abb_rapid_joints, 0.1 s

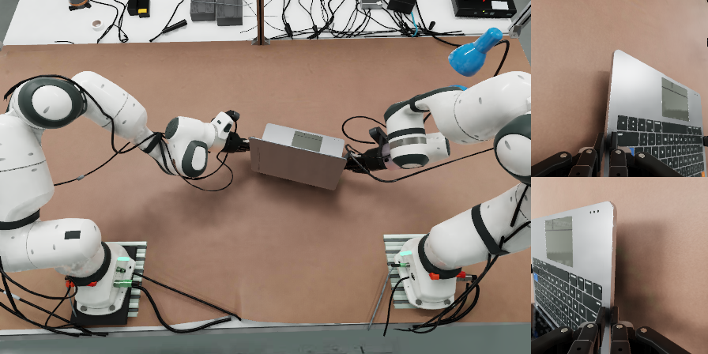R joints 13 3 11 -161 110 143 -65, 318 -281 73, 15 68 -72, -20 -69 -70, 11. L joints 7 51 -52 -135 -3 203 -16, 404 18 66, 18 -70 -69, -14 -71 69, 11. Camera -157 -4 1112, 39 -1 -92, -2 -100 0
T_ROB_R: MoveAbsJ [13.3,2.5,11.3,-161.3,109.8,142.6,-65.5], vmax, fine, tool0;
T_ROB_R: g_MoveTo 10.5;
T_ROB_L: MoveAbsJ [7.1,51.1,-51.8,-134.8,-2.7,202.7,-15.7], vmax, fine, tool0;
T_ROB_L: g_MoveTo 11.2;

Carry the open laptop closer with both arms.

T_ROB_R: MoveAbsJ [17.6,2.9,15.4,-158.3,117.0,146.0,-65.9], vmax, fine, tool0;
T_ROB_R: g_MoveTo 0.0;
T_ROB_L: MoveAbsJ [15.3,49.5,-55.8,-141.1,0.9,204.0,-15.3], vmax, fine, tool0;
T_ROB_L: g_MoveTo 0.0;
